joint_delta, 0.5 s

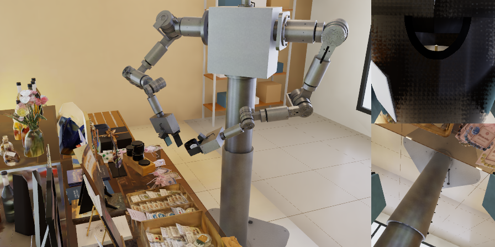R joints 121 -58 18 103 58 -68 -96, 234 -245 257, -16 38 -91, -42 -86 -29, 81. L joints -82 -108 152 -69 -13 26 33, 253 -132 255, 16 -84 -52, -98 -19 1, 64. Torso joints 356. Base. Camera 1574 506 916, -84 -43 -34, -46 89 0

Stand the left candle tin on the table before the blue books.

R521428552518504472711501 L500500500500500500500490 B500500500
